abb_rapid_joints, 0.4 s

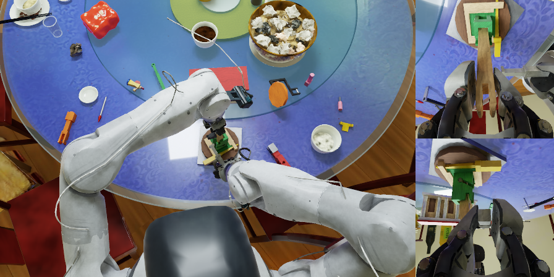R joints -111 72 127 -132 -107 -24 -15, 349 -56 155, 42 26 -87, -50 87 2, 15. L joints -30 -87 24 -68 -38 -8 -75, 451 -37 204, 4 -11 -99, -87 -49 1, 20. Camera 58 -22 1139, 36 1 -93, 1 -100 -1
T_ROB_R: MoveAbsJ [-111.4,72.2,127.0,-132.2,-106.5,-23.6,-14.6], vmax, fine, tool0;
T_ROB_R: g_MoveTo 14.5;
T_ROB_L: MoveAbsJ [-29.9,-86.6,24.1,-67.7,-38.1,-8.2,-74.9], vmax, fine, tool0;
T_ROB_L: g_MoveTo 19.7;

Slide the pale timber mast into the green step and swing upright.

T_ROB_R: g_MoveTo 0.0;
T_ROB_L: MoveAbsJ [-30.0,-94.6,28.3,-56.6,-43.8,-12.3,-80.1], vmax, fine, tool0;
T_ROB_L: g_MoveTo 0.0;
